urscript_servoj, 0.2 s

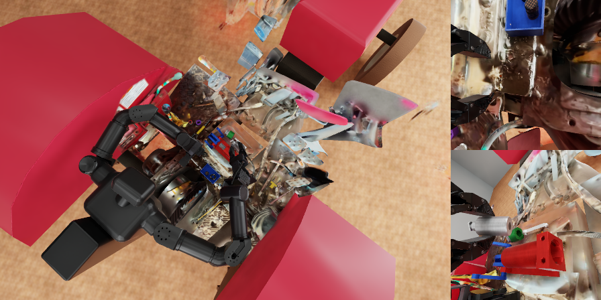R joints -84 -73 80 -118 134 -33 -26, 534 -187 274, 50 56 -66, -86 32 -38, 39. L joints 88 165 61 -94 -16 -5 -60, 400 -16 42, 13 0 -99, 0 100 0, 65. Camera 324 -289 1586, 12 10 -99, 66 -76 0
servoj([-1.4616, -1.2708, 1.3989, -2.0607, 2.3446, -0.5777, -0.4570]) # right
rq_move(158) # right
servoj([1.5303, 2.8731, 1.0664, -1.6394, -0.2807, -0.0801, -1.0480]) # left
rq_move(93) # left

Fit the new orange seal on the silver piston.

rq_move(187) # right
servoj([1.5606, 2.8703, 1.0790, -1.6189, -0.2997, -0.0887, -1.0488]) # left
